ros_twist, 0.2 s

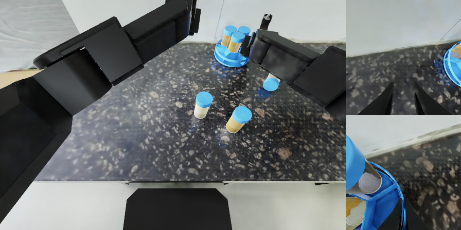R 765 -304 36, 62 -27 -73, -36 -93 4, 5. L 760 -16 135, 65 -11 -75, -16 -99 1, 29. Base. Camera 219 25 458, 50 0 -87, 0 -100 0

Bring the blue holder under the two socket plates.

right_twist: {linear: {x: -0.003, y: 0.088, z: -0.001}, angular: {x: 0.05, y: 0.00, z: -0.07}}
right_gripper: {position: 0.000}
left_twist: {linear: {x: 0.024, y: -0.105, z: -0.133}, angular: {x: 0.00, y: -0.11, z: 0.07}}
left_gripper: {position: 0.030}
cmd_vel: {linear: {x: 0.000, y: 0.000}, angular: {z: 0.00}}
